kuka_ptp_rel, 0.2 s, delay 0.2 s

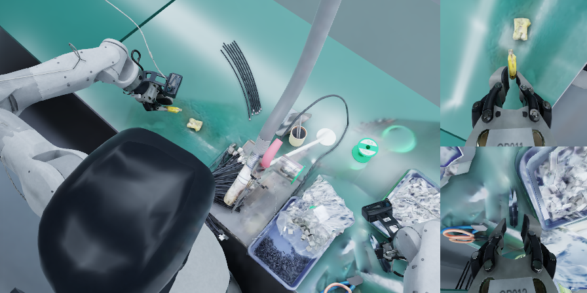R joints 26 -28 -37 -91 -2 -32 70, 446 -370 46, 10 4 -99, 86 -51 6, 31. L joints -49 6 66 -106 31 -48 -30, 366 374 47, 29 -44 -85, -89 -45 -7, 13. Camera 17 -169 1094, 31 28 -91, 67 -74 0

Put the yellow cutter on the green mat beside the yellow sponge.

R: PTP_REL {A1 -0.90, A2 -0.27, A3 -0.19, A4 0.27, A5 -0.74, A6 0.28, A7 -1.12}
R: GRIP(30.9)
L: PTP_REL {A1 0.23, A2 -1.10, A3 1.24, A4 0.41, A5 0.78, A6 0.88, A7 1.97}
L: GRIP(7.2)
